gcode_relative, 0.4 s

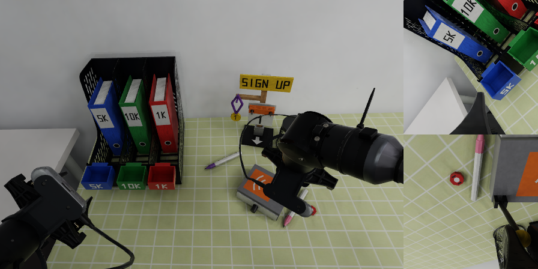R 299 -163 136, 29 -23 -93, 60 80 -1, 16. L 233 287 210, 84 0 -54, -44 -59 -68, 59. Camera 23 24 591, 67 4 -74, 0 -100 -5

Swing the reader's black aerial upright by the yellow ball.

T1 G91 G1 X16.7 Y-12.0 Z2.8 A-1.2 B-1.8 C0.4 S9.4
T2 G91 G1 X0.0 Y0.0 Z0.0 A0.0 B0.0 C0.0 S59.2
